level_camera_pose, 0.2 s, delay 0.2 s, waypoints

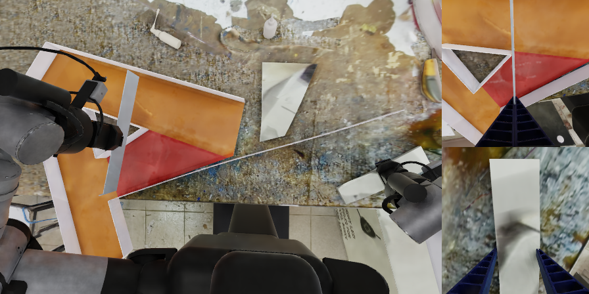R 396 765 -86, 27 95 14, 46 0 -89, 60. L -329 579 23, 1 100 0, 98 -1 -21, 2. Camera 782, -11 99 0, 99 11 0
R599691229527595514546500411060 L418645256501600500598499479002

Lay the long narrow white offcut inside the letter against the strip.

R599684231528595514547500412018 L418645256501600500598500479000
